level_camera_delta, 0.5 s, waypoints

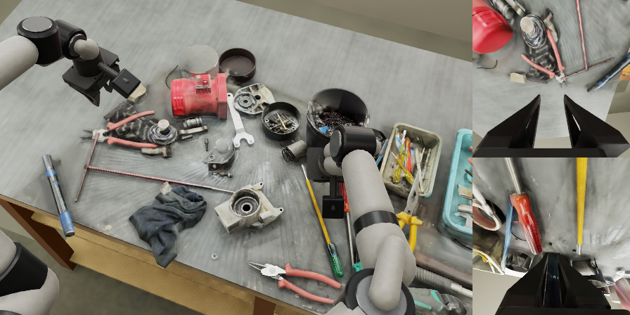R 203 908 508, 13 94 32, -99 11 8, 16. L -290 811 642, 0 100 -1, -51 -1 -86, 41. Camera 947, 0 86 51, 100 0 0

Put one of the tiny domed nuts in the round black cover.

R508529506500502502501 L500500500500500500502
